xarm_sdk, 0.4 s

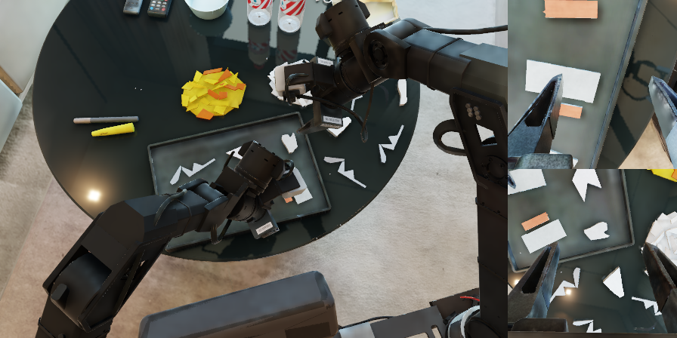R 418 -162 193, 19 42 -89, 97 -22 10, 68. L 287 -64 59, 6 -35 -94, -98 -19 1, 71. Camera 103 6 819, 34 -9 -94, -25 -97 0
right.set_servo_cartesian([417.5, -162.3, 193.3, 173.7, -27.0, 80.1])
right.set_gripper_position(583)
left.set_servo_cartesian([286.6, -64.4, 59.2, 179.7, -20.5, -78.8])
left.set_gripper_position(603)

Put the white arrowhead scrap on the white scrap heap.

right.set_servo_cartesian([441.8, -138.1, 168.4, 173.2, -27.7, 85.3])
right.set_gripper_position(577)
left.set_servo_cartesian([246.4, -7.5, 68.4, 179.4, -20.1, -78.3])
left.set_gripper_position(768)
